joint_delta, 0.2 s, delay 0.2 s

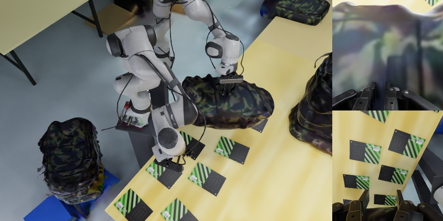R joints -65 -4 9 -118 14 98 38, 310 -596 459, 4 33 -94, -99 15 1, 49. L joints -18 9 -20 -121 -17 145 51, 491 -155 376, 9 -34 -94, -97 -24 0, 17. Camera 411 -1104 1517, -17 56 -81, 97 24 -4

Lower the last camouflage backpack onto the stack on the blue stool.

R589487579517552480584499 L464572478592526475511483
